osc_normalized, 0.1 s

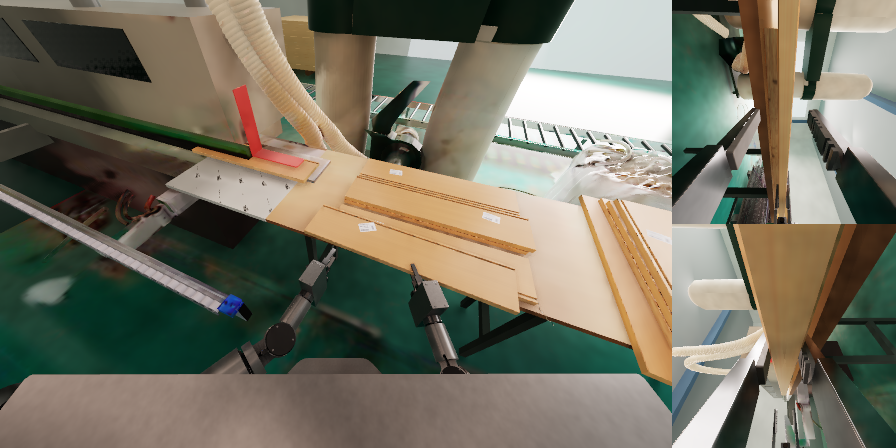R 429 -246 29, 100 9 -1, -1 0 -100, 18. L 480 9 27, 88 -48 1, -1 1 100, 40. Base. Camera 84 2 629, 67 -1 -74, 0 -100 1

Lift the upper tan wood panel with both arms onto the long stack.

[0.000, -0.011, 0.001, -0.002, 0.001, 0.016, 1.00, 0.000, 0.000, 0.000, 0.000, 0.000, 0.000, -0.02, 0.000, 0.000, 0.000]
